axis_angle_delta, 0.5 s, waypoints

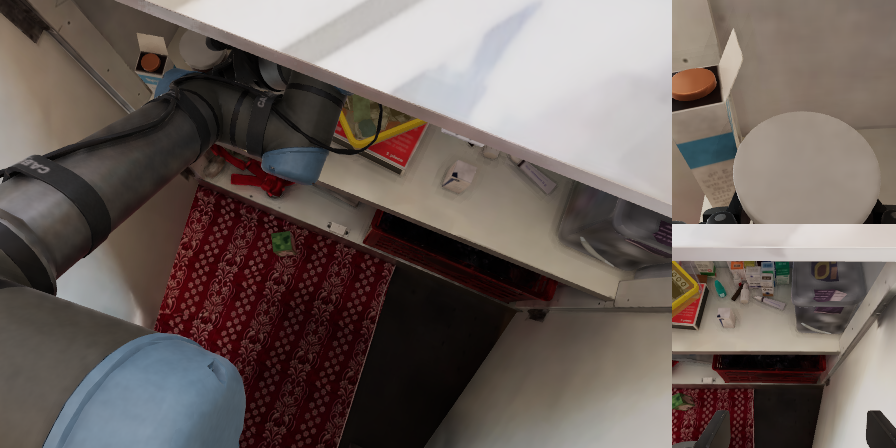R 374 -281 960, 52 1 -85, 1 -100 0, 88. L 663 357 615, 5 83 -56, 100 -7 -1, 66. Camera 385 14 1253, 16 7 -98, 39 -92 0

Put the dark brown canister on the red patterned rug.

left position: -10.6 -7.3 1.9; rotation: -0.02 -0.04 -1.00 9.6; gripper: 2.6
